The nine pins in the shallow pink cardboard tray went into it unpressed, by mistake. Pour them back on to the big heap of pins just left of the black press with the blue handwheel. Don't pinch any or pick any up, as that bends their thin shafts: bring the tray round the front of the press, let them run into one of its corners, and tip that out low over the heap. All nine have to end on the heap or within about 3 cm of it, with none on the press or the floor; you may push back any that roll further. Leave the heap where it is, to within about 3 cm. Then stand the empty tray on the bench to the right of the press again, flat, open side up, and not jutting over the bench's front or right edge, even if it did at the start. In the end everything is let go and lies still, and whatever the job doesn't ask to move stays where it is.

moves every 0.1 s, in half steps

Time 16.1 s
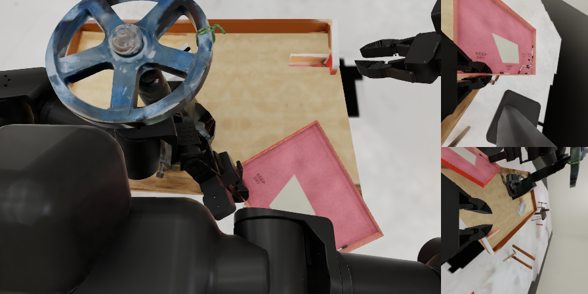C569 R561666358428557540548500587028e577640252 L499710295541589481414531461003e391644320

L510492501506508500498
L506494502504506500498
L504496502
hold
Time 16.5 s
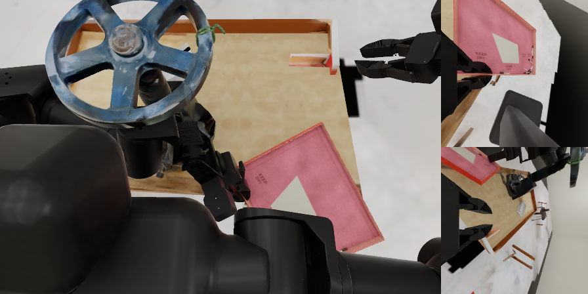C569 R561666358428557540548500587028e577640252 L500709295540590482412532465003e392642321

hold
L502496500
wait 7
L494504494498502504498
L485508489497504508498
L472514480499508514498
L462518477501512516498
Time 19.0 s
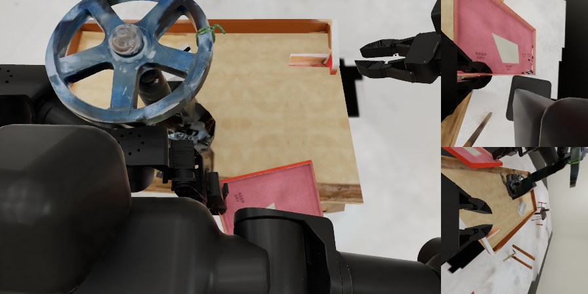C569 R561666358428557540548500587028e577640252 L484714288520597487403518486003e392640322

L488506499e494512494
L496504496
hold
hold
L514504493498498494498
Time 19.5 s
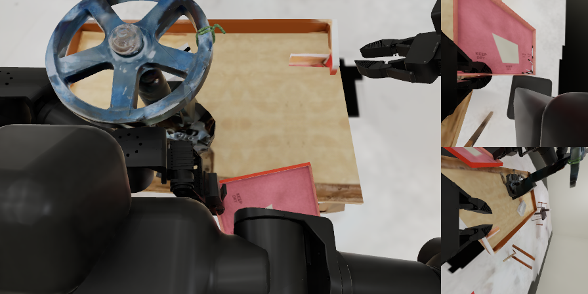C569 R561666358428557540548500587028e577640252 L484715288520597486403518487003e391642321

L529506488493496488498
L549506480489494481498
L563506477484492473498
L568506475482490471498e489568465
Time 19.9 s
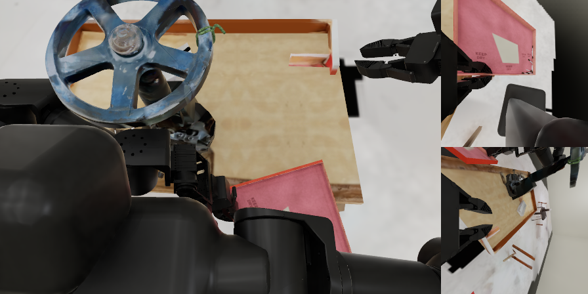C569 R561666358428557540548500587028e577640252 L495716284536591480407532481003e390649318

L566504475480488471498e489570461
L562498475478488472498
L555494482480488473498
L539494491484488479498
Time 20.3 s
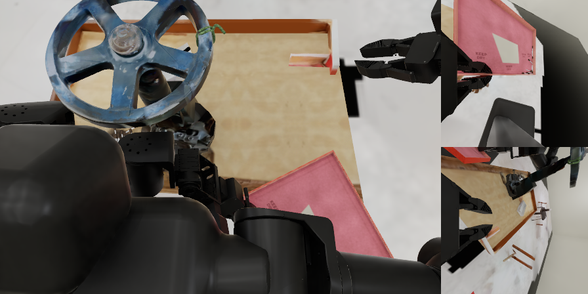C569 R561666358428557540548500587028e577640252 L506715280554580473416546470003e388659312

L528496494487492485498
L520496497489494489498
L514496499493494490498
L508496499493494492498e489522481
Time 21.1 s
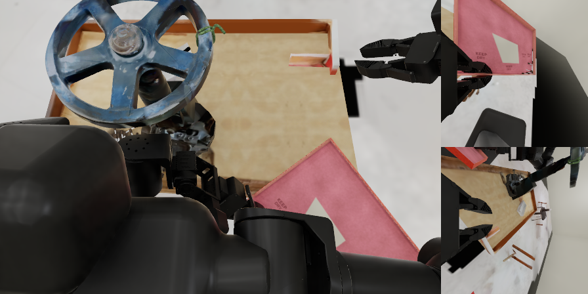C569 R561666358428557540548500587028e577640252 L512712280568567470427554458003e384666305

L494498506497496492498
L490498507499496492498
L489496509499498492498
L483494511504500494498
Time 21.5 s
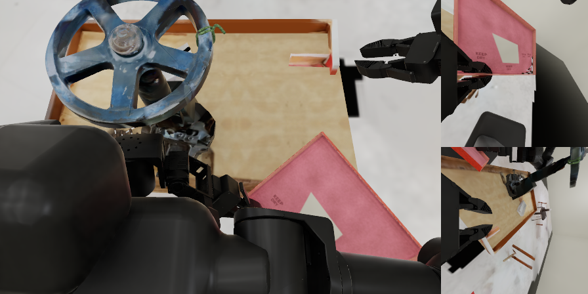C569 R561666358428557540548500587028e577640252 L510712282572563471431558456003e379667304

L479494516508500493497
L473492518512504493498
L467494518512506495498
L460492525518508497498
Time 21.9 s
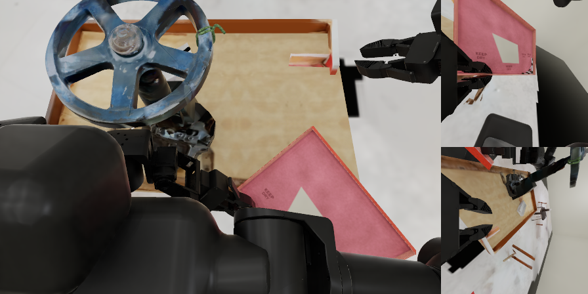C569 R561666358428557540548500587028e577640252 L504710286574562474433564463003e373664305

L452490528522510496498
L444486528524512496498
L438484531526514498498
L446486526522514500498
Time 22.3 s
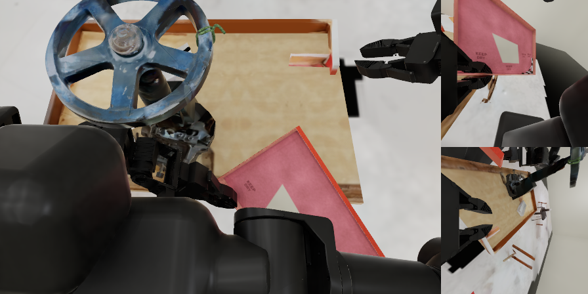C569 R561666358428557540548500587028e577640252 L493708292573565479432570481004e363656306

L446482524516512503498
L440478524516512505497e456466497
L436476531517514507498
L463482521510508503498
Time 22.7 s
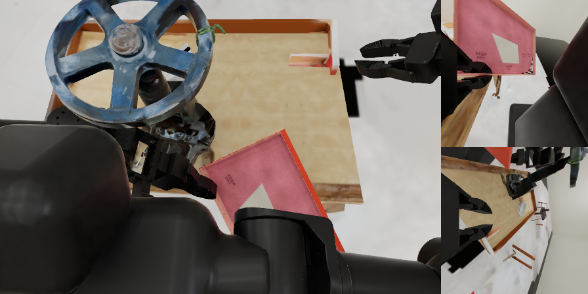C569 R561666358428557540548500587028e577640252 L482705296569569479428569493003e355650306

L461480521508506505498
L447476516509508507498
L436470527513508509498
L461480517508504505498
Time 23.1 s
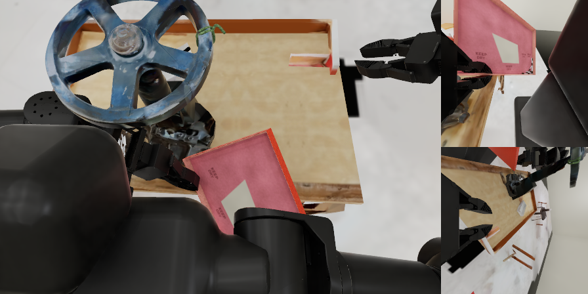C569 R561666358428557540548500587028e577640252 L472700300564574481425566502003e348642305

L461478517507502508498
L447476514509504511498
L435468523511504511498
L461478513506502506498
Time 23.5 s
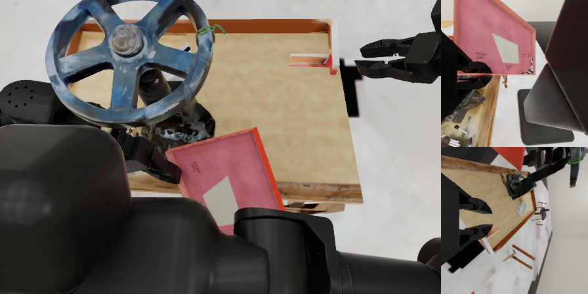C569 R561666358428557540548500587028e577640252 L461695303559579483420560507003e342636303

L461482515507500508498
L445480512509500511498
L433472519511498513498
L459480511507500508498
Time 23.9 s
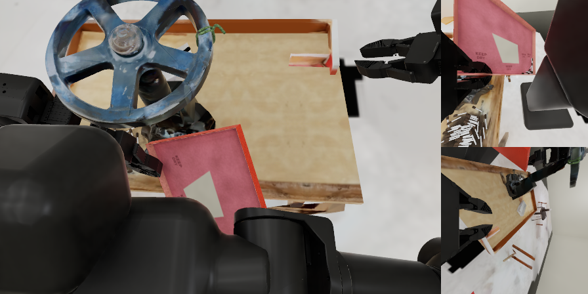C569 R561666358428557540548500587028e577640252 L451692306552584488416554510003e336631298

L458482507507498508498e474490472
L440482506509496509498e465486460
L432478509509494511498
L458486505505498508498
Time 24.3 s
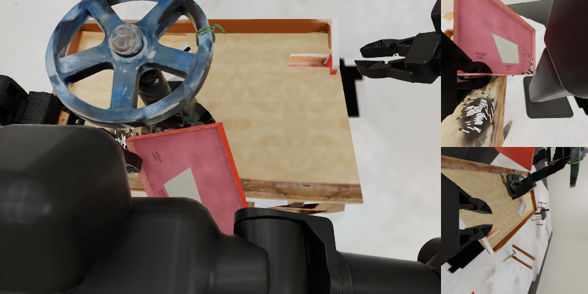C569 R561666358428557540548500587028e577640252 L440688308547588494412547511003e330627291

L458486501504496506498
L440488498505494508498
L428484501507492512498
L428486497505492510498
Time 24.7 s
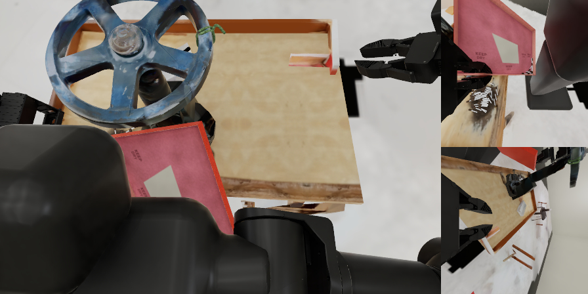C569 R561666358428557540548500587028e577640252 L428686308541591499409541508003e324623281

L427488493504492506498
L433492495502492504498
L435494493502490502498
L433494489500488502498
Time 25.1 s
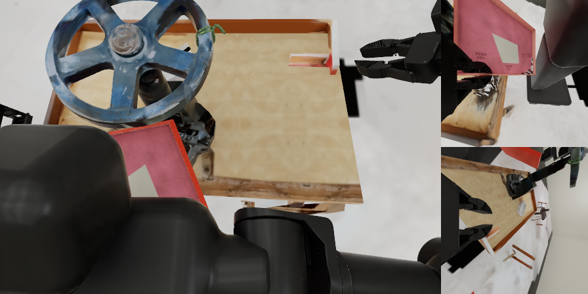C569 R561666358428557540548500587028e577640252 L414684306539592503408539503003e319619266

L441496490500490502498
L443494490498488500498
L435494489498486500498
L433494493498484498498
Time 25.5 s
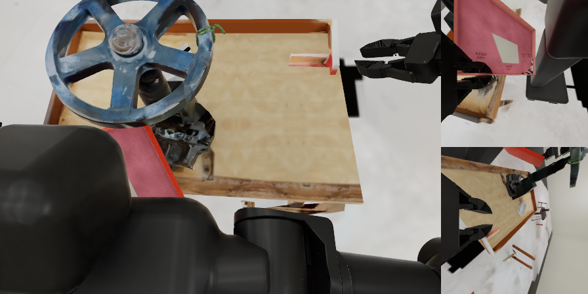C569 R561666358428557540548500587028e577640252 L401683303538592505408538495003e317615250

L435498489496484496498
L431500487494482494498
L431502485493482492498e511466431
L433508483495482488498e513466435
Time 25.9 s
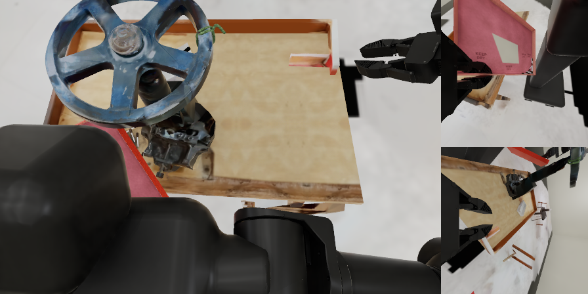C569 R561666358428557540548500587028e577640252 L388683301543590507411543484003e318611236

L428518479495484486498
L445518482495486486498
L453526491497490482498
L458534495498492476498
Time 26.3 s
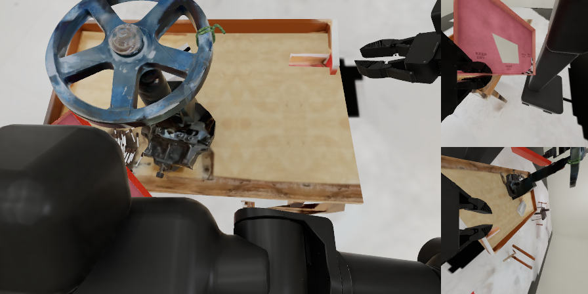C569 R561666358428557540548500587028e577640252 L378687298553584509419554477003e320610229

L464542505496496476498
L477542514494500478498
L492536525495508480498
L494532532495512484498
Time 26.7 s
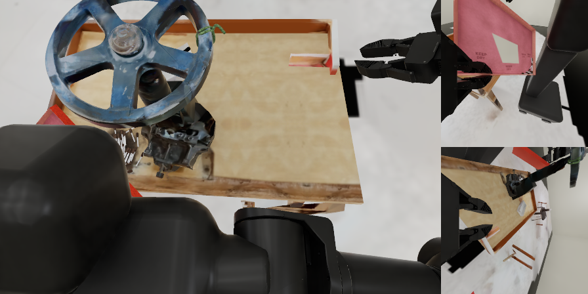C569 R561666358428557540548500587028e577640252 L374695301565575504427565478003e318614238

L501522544495514490498
L502516550495516492498
L502506556498516496498
L498500562498516498498
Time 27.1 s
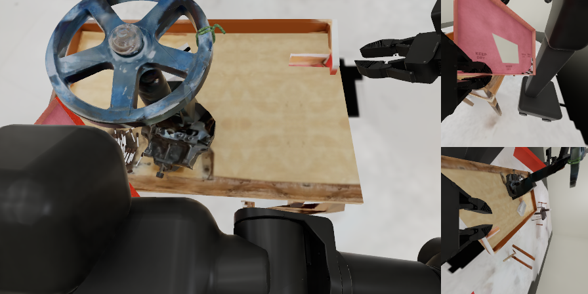C569 R561666358428557540548500587028e577640252 L374698309569573496428567483003e317618254

L499492568500514500498
L499488574500514500498
L501482574502512500498
L503478576502510500498
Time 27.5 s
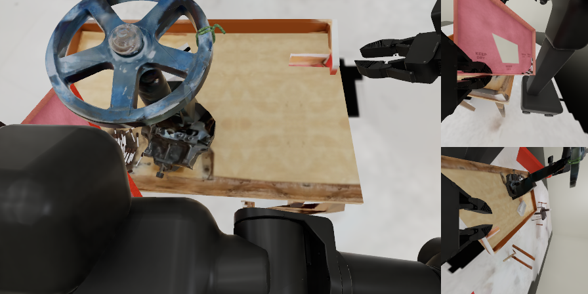C569 R561666358428557540548500587028e577640252 L375696322568572488427568491003e320620272

L502482556500506500498
L504480558500506500498
L503476564498506502498
L508476560500506500498
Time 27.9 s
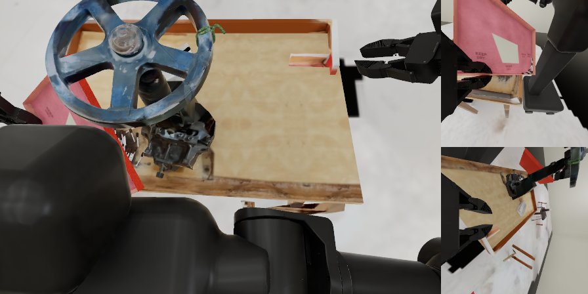C569 R561666358428557540548500587028e577640252 L376691336567572483427568495003e327619288

L502476556
L504474560
L506474556502502502498
L506474554508502499498
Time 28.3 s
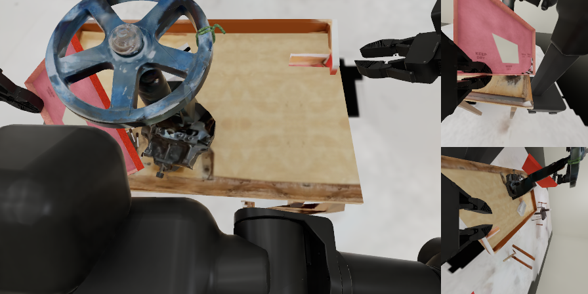C569 R561666358428557540548500587028e577640252 L377686347567572483426568497003e335613299

L510472561514500493498
L514470559513500491498
L518472559517504489498e522474521
L522472559521504486498e519474517
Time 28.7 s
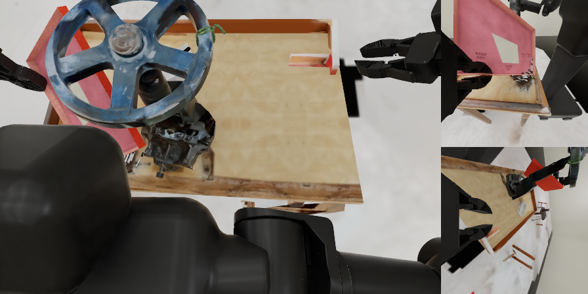C569 R561666358428557540548500587028e577640252 L380681357572568489432573504003e339610303

L513480547520504493498
L515486537517504489498
L518488533515506487498
L518494525513506489498
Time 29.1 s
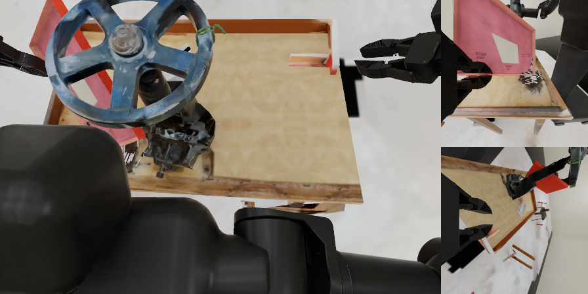C569 R561666358428557540548500587028e577640252 L383677366577563495438577516003e340609305

L516496521511504491498
L509496513508504493498
L509498509506504496498
L511498511506504494498
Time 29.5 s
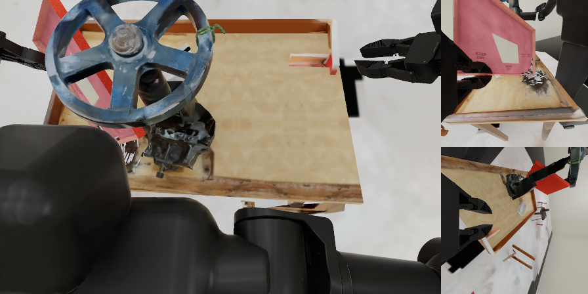C569 R561666358428557540548500587028e577640252 L386676369581559496443579523003e341610306

L511498511508504493498
L511498511508504493498
L511498509507504491498
L506500506506502496498
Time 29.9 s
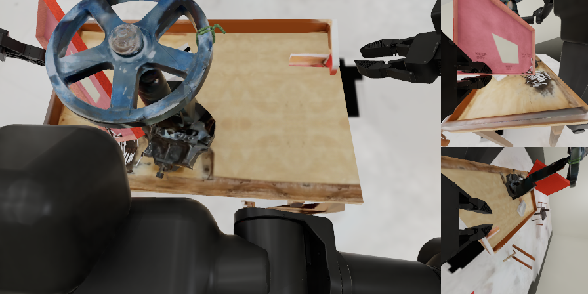C569 R561666358428557540548500587028e577640252 L388676371583555497448580529003e341611306

hold
hold
hold
hold
L504498504504502496498
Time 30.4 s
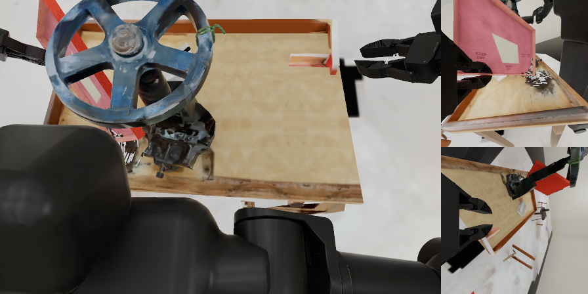C569 R561666358428557540548500587028e577640252 L388676371583555497448580529003e341611306

L508498505508504493498
L510500501513508489498
L512498499515512487498
L510498497515512487498
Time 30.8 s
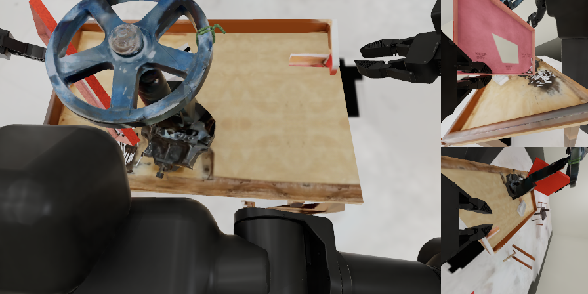C569 R561666358428557540548500587028e577640252 L391675372588548497457581541003e340613304

L510498497515510487498
L506498494511508489498
L505498492509506491498
L504496494509506491498
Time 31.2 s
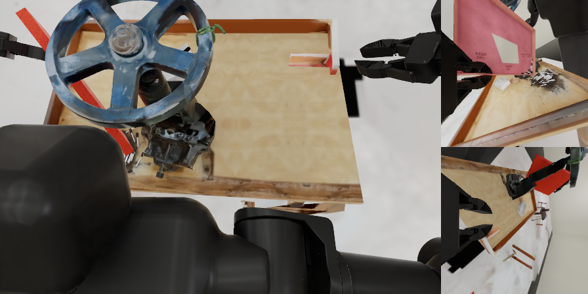C569 R561666358428557540548500587028e577640252 L392674371591542496465580549003e338614303

L501498492509506491498
L499500492510504493498
L497498490508504493498
L497498490508504493498
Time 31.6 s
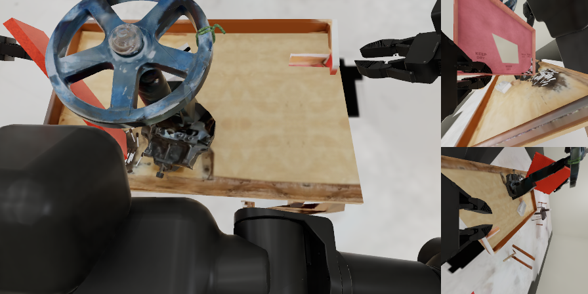C569 R561666358428557540548500587028e577640252 L392673370593536495472578556003e335616300

L497498490509504491498
L493498488509504491498
L491500489510502493498
L493500488510502493498
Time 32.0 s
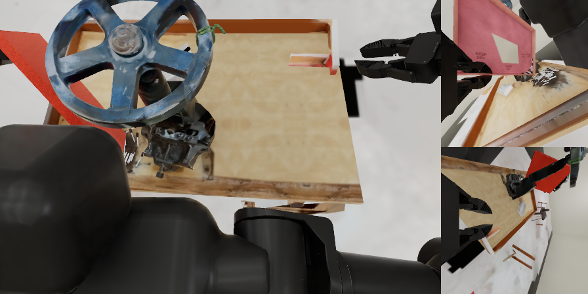C569 R561666358428557540548500587028e577640252 L391672368595531496478575562003e333617297

L493500488510502493498
L491498487509502491498
L491496485509500491498
L491496483511500489498
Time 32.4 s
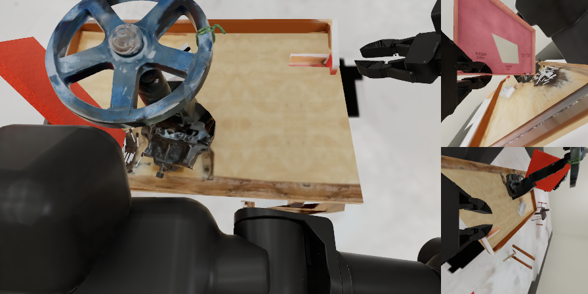C569 R561666358428557540548500587028e577640252 L389671365597526497483571568003e330619293

L491492483511500487498
L488490479511498483498
L488486477513498481498
L486486475513496481498
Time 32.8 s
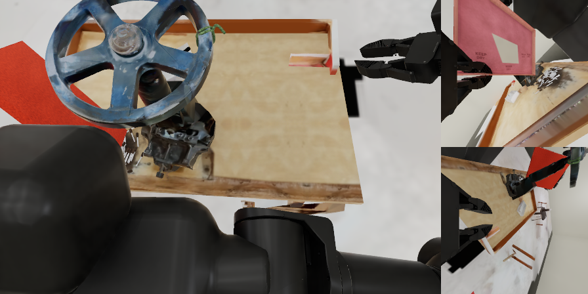C569 R561666358428557540548500587028e577640252 L386668362599514501490566575003e326621287

L486484477511494481498
L491492485505496490498
L498500494
hold
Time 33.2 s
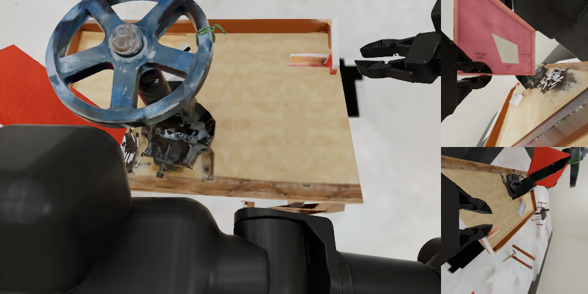C569 R561666358428557540548500587028e577640252 L385666359600507503493564577003e324622282

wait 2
L495508490494498502498
L491516483488494505498
L484526467478490508498
L483532455473488510498
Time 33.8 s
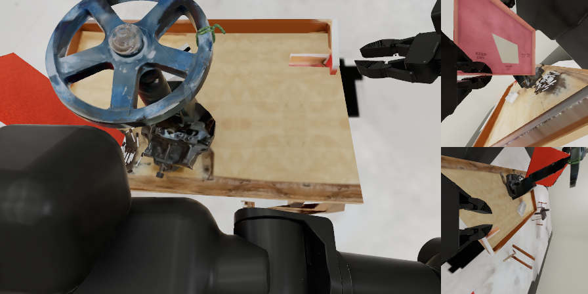C569 R561666358428557540548500587028e577640252 L383670355599512508486571569003e322621277

L490536445469486508498
L500536440466486506498
L509538435466486506498
L515536437468488506498
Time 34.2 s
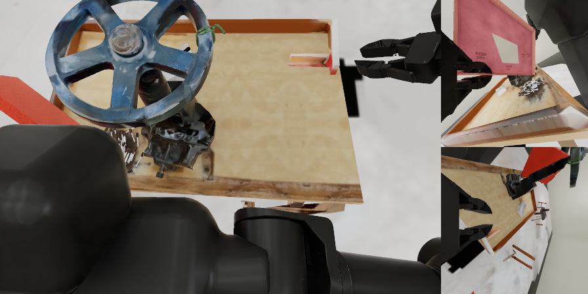C569 R561666358428557540548500587028e577640252 L383678343597521514475584548003e319621267

L513522455480494501498
L519522457480494501498
L526530448474490504498
L524526450476492502498
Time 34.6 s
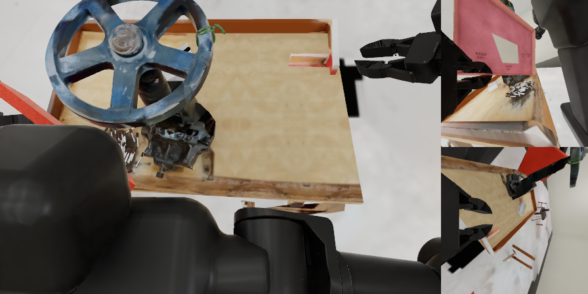C569 R561666358428557540548500587028e577640252 L387683334595525517470590533003e317620260

L531524454478492502498
L541526451478492504498
L537522453480494501498
L541520457482494501498
